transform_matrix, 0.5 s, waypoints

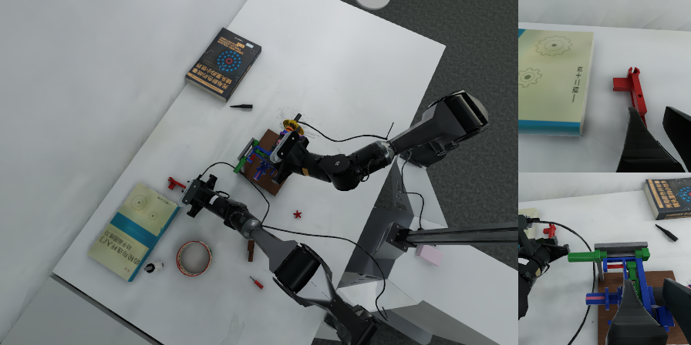R 408 13 185, 76 -5 -64, -9 -100 -2, 33. L 607 202 32, 87 0 -49, 2 -100 4, 30. Camera 321 237 876, 13 -22 -97, -87 -49 0
right matrix: 0.638 -0.090 0.765 0.408 -0.076 -0.996 -0.054 0.013 0.766 -0.023 -0.642 0.185; gripper: 0.033
left matrix: 0.493 0.020 0.870 0.607 0.042 -0.999 0.000 0.202 0.869 0.037 -0.493 0.032; gripper: 0.030

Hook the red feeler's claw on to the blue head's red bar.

right matrix: 0.638 -0.090 0.764 0.409 -0.075 -0.996 -0.055 0.013 0.766 -0.022 -0.642 0.185
left matrix: 0.494 0.023 0.869 0.630 0.044 -0.999 0.001 0.204 0.869 0.037 -0.494 0.020
